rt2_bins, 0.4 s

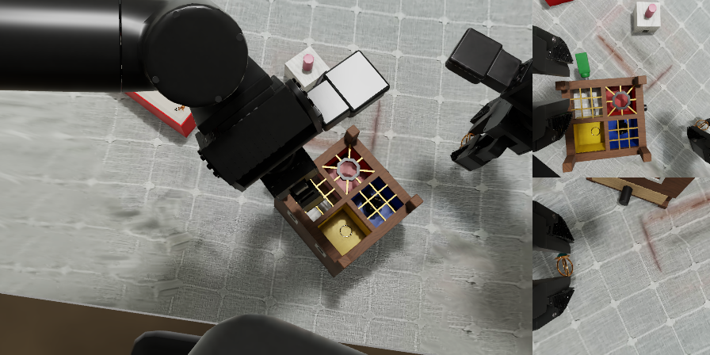R 468 -220 57, 7 16 -98, 91 -42 0, 30. L 351 32 160, 13 -16 -98, -74 -67 1, 28. Camera 154 39 867, 26 4 -97, 14 -99 0

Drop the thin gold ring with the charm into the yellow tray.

0 128 128 128 128 128 128 185 171 199 129 135 135 122 165
